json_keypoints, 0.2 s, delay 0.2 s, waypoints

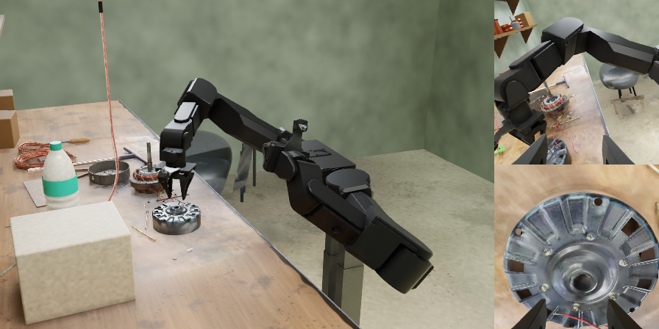R 554 -5 97, 1 0 -100, 82 -57 1, 39. L 365 247 292, 3 -100 3, -95 -4 -32, 37. Base. Camera 888 1507 750, -32 -88 -34, -94 34 0
{"right": {"points": [552.3, -5.2, 217.0, 529.4, 11.5, 96.7, 578.2, -22.2, 97.3]}, "left": {"points": [361.9, 367.4, 288.7, 338.2, 246.5, 283.3, 392.4, 248.5, 301.4]}, "base": [0.0, 0.0, 0.000]}

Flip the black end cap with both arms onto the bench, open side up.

{"right": {"points": [552.5, -5.5, 215.5, 529.5, 11.4, 95.2, 578.7, -22.7, 95.9]}, "left": {"points": [360.5, 386.2, 285.1, 324.7, 268.2, 289.4, 377.4, 267.0, 312.0]}}
